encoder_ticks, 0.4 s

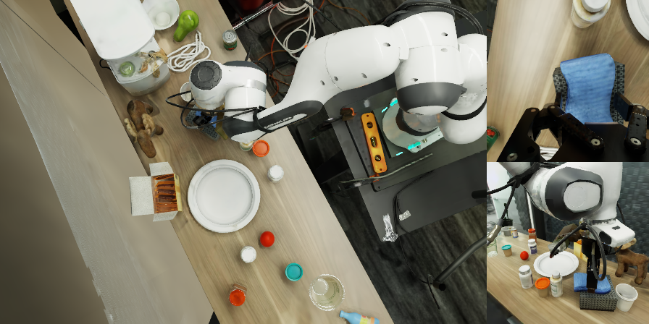R joints -8 20 -11 -116 4 136 38, 570 -193 78, 0 0 -100, 87 50 0, 73. Camera 592 142 1321, -4 -14 -99, -95 32 0
1958,2275,1919,730,2094,3595,2481,73

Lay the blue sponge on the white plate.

1958,2275,1919,730,2094,3595,2481,29
